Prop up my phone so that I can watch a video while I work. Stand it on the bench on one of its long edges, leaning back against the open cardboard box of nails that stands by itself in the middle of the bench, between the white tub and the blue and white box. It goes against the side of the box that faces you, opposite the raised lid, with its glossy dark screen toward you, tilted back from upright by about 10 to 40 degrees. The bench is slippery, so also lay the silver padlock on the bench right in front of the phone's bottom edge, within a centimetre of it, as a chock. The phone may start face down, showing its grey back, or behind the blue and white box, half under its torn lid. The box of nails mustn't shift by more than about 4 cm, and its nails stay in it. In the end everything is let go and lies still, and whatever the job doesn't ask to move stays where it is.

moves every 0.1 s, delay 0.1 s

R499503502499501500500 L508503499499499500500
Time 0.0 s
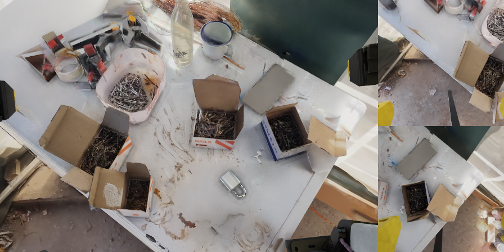C565 R584625339495588547600501510094 L409624320497588547600500507095

R497505505499502500500 L517506498499498499500
R494513512496506501500 L538514495497495498492
R490520518494509502500 L553519491497491497492
R486530526491514503500 L565522488497487496489
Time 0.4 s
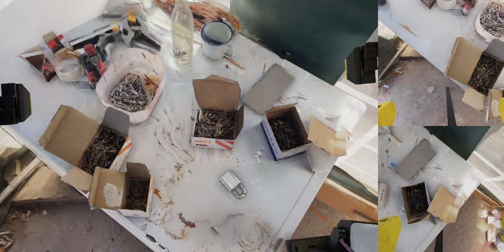C565 R582627341495589545600501508094 L421629320500591542600499503088

R485535530490518504500 L565522488498482496492
R484537533490521504500 L563523491498478496489
R485537534490523504500 L562524493498475496493
R485536534490523503500 L563527495497474496489
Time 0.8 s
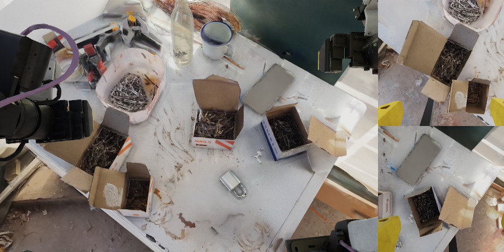C565 R575640351498594533600505492094 L447636315501592538599495509074

R484533535491523503500 L564530495496475496492
R483529537493523503500 L565530495496475496500
R483529536493524503500 L565528495497476496500
R483530534492523503500 L568524496498477495500
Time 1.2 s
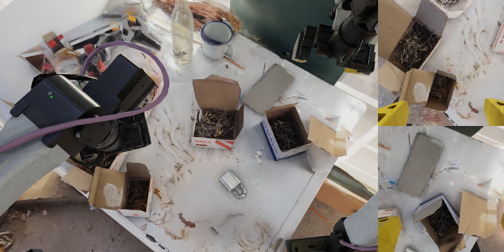C565 R569653363501598522596505472094 L471648312498595530597495525067

R483532532490523503500 L570521496499478494500
R484535526489521502500 L571521495499479494500
R485537521488520502500 L571522494498480495500
R486539514489518502500 L569525493496482496500
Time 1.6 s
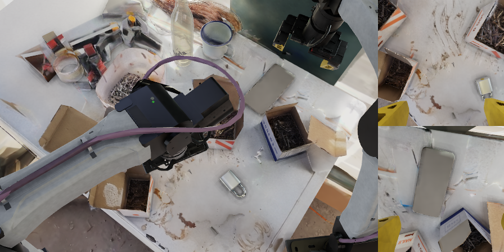C565 R563664376502599514588505453094 L497656311499596527591490539067

R488540511489517502500 L566528492495482497500
R489540506490514502500 L554537491494484500500
R490539506491512503500 L543545489492486503500
R490534503492510503500 L526552490491488507500
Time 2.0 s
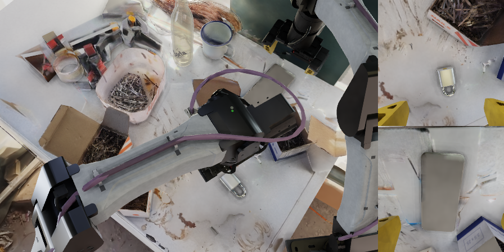C565 R561678380502600505580501440094 L520667311500597524585487551067

R491528504494508502500 L516555492491490509500
R492519503496506502500 L505543493492492508500
R493513501497504501500 L501530493494494507500
R494507499497503501500 L499514494496496504500
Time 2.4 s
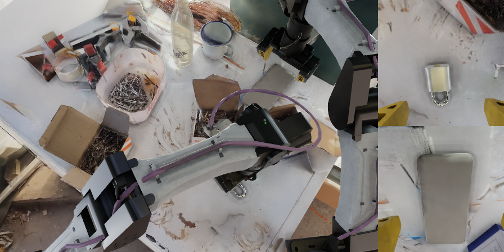C565 R560685382501600502576500435094 L525683310493599516581497558067

R495505498497502501500 L498504496498497503500
R495504497497501501500 L496502495498498503500
R496505496497500500500 L495502496498499504500
R496505496497500500500 L495503495498499504500
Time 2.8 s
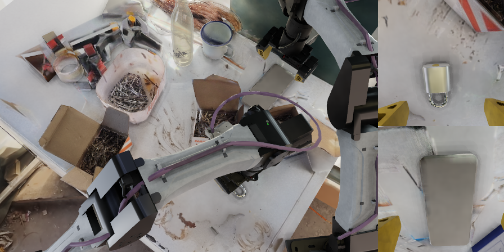C565 R559685382500600502575501434094 L526684310494599515580496560067

R496505495497500500500 L495503495498500504500
R497504495497500500500 L493504495498500505500
R498503496 L494504496498500504500
R500501496 L496503498
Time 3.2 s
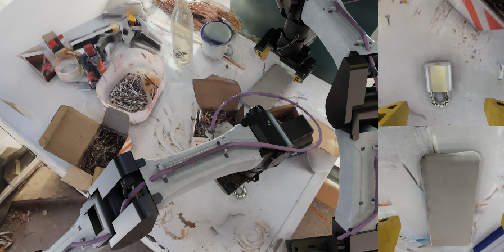C565 R558686382500600501575501434094 L525684309491599514580499560067

R500500497 L498500499
R500499498
hold
hold
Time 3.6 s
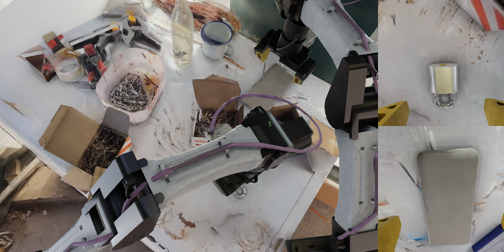C565 R558687381500600500575499434094 L524684309490599513580500560067

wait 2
R500508501 L500508500
R501517503 L500516500501499499500
R501529504 L499527499
R501539503 L499534499500498499500
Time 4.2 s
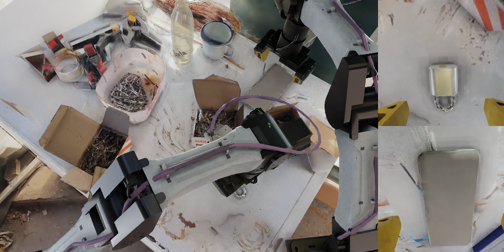C565 R558689382500600500575500434094 L523689308488599512580502560067

R501539502 L502529500501498498500
R501534503 L505525502502499497500
R501525504 L505522502501499497500
R501520505503499501500 L503521501
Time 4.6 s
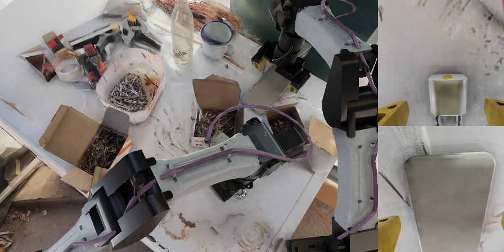C565 R558699381501600498575498434094 L524695308490599513579500561067

R501514504 L501516500
R501510502 L500512500
R502508501 L499509500
R503507499 L498508499
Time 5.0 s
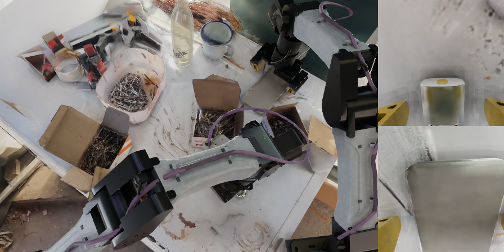C565 R558701382500600500575500434094 L525698308491599513579499562067

R503507499 L497508499
R503506498 L497508499
R502504499 L497507499
R502503499 L498504499
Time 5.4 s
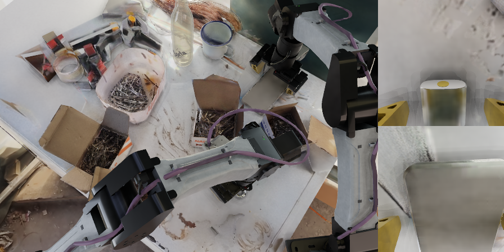C565 R558702382500600500575500434094 L524699308491599513579499562067

R501503499 L499502500
R501503499
R501503499
R501503499
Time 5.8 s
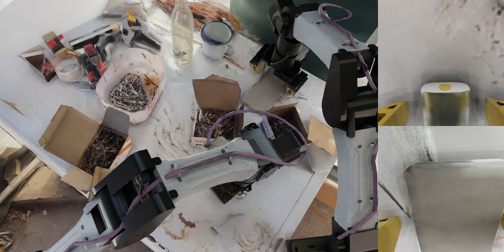C565 R558702382500600500575500434094 L524700308491599513579499562067

R502503499
R501503500500500500460 L500500500500500500460
R501503500500500500460 L500500500500500500460
R501500500500500500460 L500500500500500500460
R501500500500500500460 L500500500500500500463
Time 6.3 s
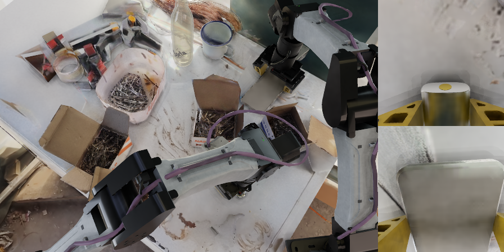C565 R558701382500600500575500434074 L524700308490599513579500562038

R501501499500500500460 L500500500500500500463
R501500499500500500460 L500500500500500500463
R502492499 L500489500
R503484499 L500478500
R505469499 L496472503501507500490
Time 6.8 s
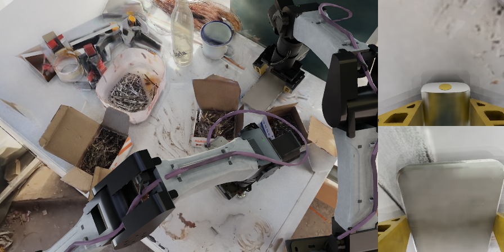C565 R558701382500600500575500434074 L524699308490599512579500562038

R506454499502499500490 L494467506501513500490
R511434503507500501490 L489470510501523499490
R516420504511500501490 L485471513502530498490
R518408504514500502490 L483471517503534496490
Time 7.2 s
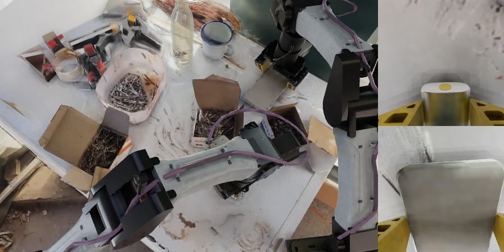C565 R560694382500600499575499434074 L520698307488599511588505548038

R516402505516500503490 L487472522504536494490
R509414500514500504490 L492474523504537493490
R502430493510500504490 L494476522504538493490
R495449486506501505490 L496479520504535493490
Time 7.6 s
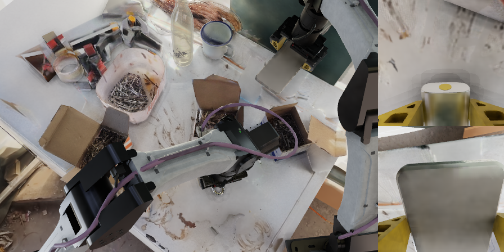C565 R565673384498599511575509434074 L512697311492599512598506518038

R491458484504501506490 L498481518504532493490
R490460485505502507490 L502484517504525492490
R488460484505502508490 L505486515505520492490
R487460483505503508490 L508490514505514492490
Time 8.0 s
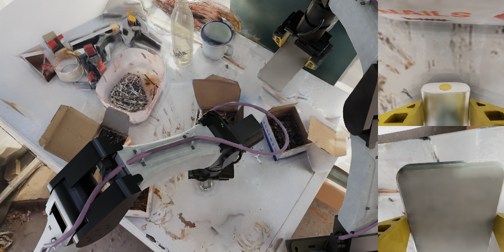C565 R563668380493599510574512433074 L509699314496599512600505493038

R485461483505503508490 L510492513505509492490
R484462482505503508490 L510494512505505493490
R484462482504503509490 L508498511504503494490
R484462482504503509490 L506499509503502495490
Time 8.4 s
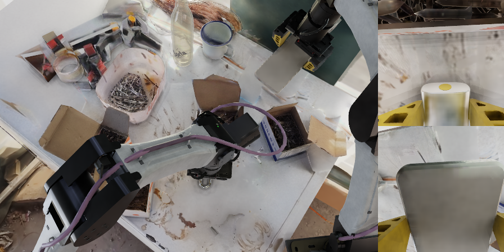C565 R560664376488599510571516432074 L510700316499599514599502487038

R484462483505503509490 L504499507503502496490
R484463482505503509490 L503498506502502497490
R483463481505502509490 L502498505502502497490
R483463482504503509490 L502498505502501497519
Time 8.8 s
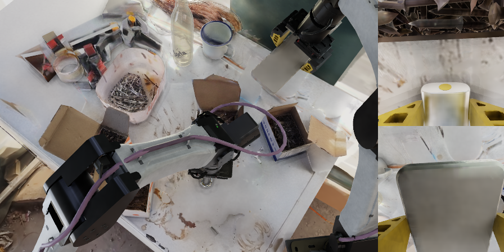C565 R557659372482598510569520430074 L510700316501599515599501487038

R484464482504503509490 L502498505501501497519
R484464481504503509490 L502484503501501497518
R484464480504503510490 L503467502502501497500
R484464480504502510490 L502453498503504500500
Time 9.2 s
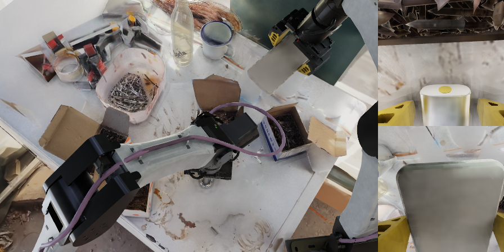C565 R553655368477597510566523429074 L510700316500599514599502487056

R483464481505502510490 L503439495505507501500
R483465481504502510490 L502434491510516506500
R483465480504503510490 L498436486513523512500
R483465481504503510490 L494444482515528518500
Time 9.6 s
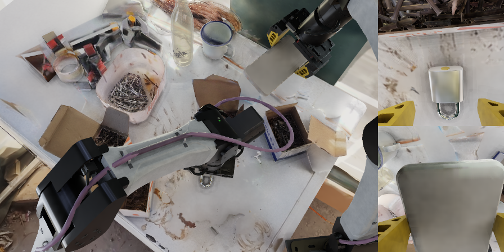C565 R550650364471595511563528427074 L511687314497598518597507476056

R483465480504503510490 L490449482516530522500
R483465480504502510490 L486449485517531523500
R483466480504502510490 L486446487518532523500
R483466479504502510490 L487443489518532523500
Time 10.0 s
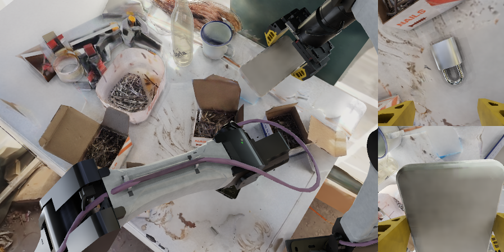C565 R547645360465593511560531426074 L510679305483593531580532450056

R483466479504503511490 L488441490519532522500
R483467479503503511490 L488443492518532522500
R482468479502503511490 L487444494518532523500
R481473478501503511490 L488445497517532524500
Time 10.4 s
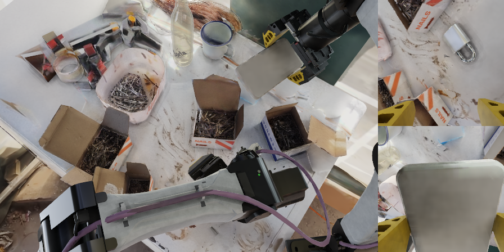C565 R543641356460591511556533424074 L508668300475583550550555433056

R480478476499503511490 L490446499516532524500
R479484473496503511490 L491448501515532525500
R478487474495503511490 L491448502515532525500
R476492473494504511490 L491449503515532525496
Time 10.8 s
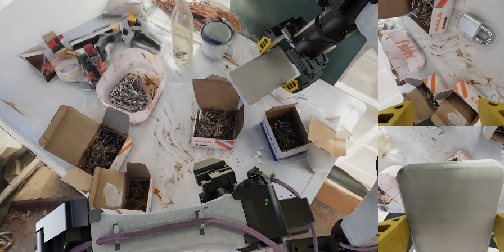C565 R539642349456590504552529420074 L507659297474571565511570429056

R475495473492504511490 L490452502515532526500
R474496473492505511490 L490454502514532527500
R474495474491505511490 L491456501514532528500
R475496474491505511490 L494457502514530526500
